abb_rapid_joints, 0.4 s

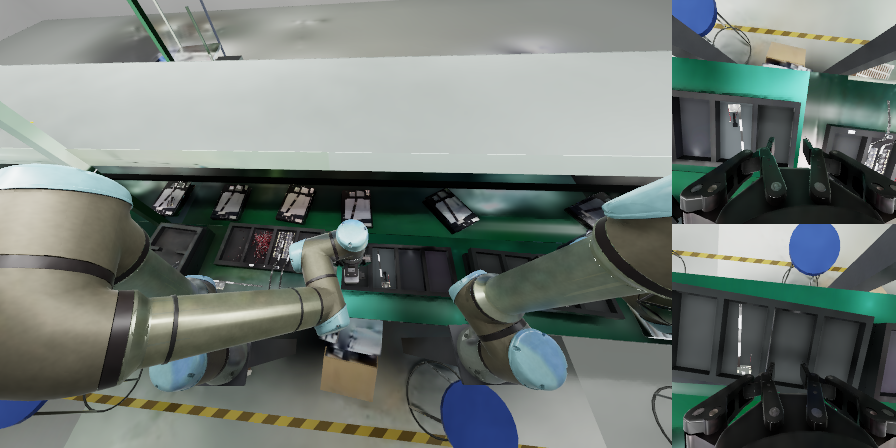R joints 22 -88 139 -142 -90 -66, 262 -695 156, 0 0 -100, 1 100 0, 44. L joints 16 -76 121 -138 -86 -73, 282 -12 172, 8 0 -100, 0 100 0, 48. Camera 43 9 916, 49 4 -87, -1 -100 -5
T_ROB_R: MoveAbsJ [22.4,-87.6,138.9,-142.4,-90.3,-66.2], vmax, fine, tool0;
T_ROB_R: g_MoveTo 43.9;
T_ROB_L: MoveAbsJ [16.3,-75.7,121.4,-137.5,-85.8,-72.9], vmax, fine, tool0;
T_ROB_L: g_MoveTo 48.4;

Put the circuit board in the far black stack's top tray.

T_ROB_R: MoveAbsJ [18.8,-84.4,135.2,-141.9,-90.2,-70.2], vmax, fine, tool0;
T_ROB_R: g_MoveTo 43.7;
T_ROB_L: MoveAbsJ [13.0,-60.6,106.9,-137.2,-89.3,-76.2], vmax, fine, tool0;
T_ROB_L: g_MoveTo 48.6;
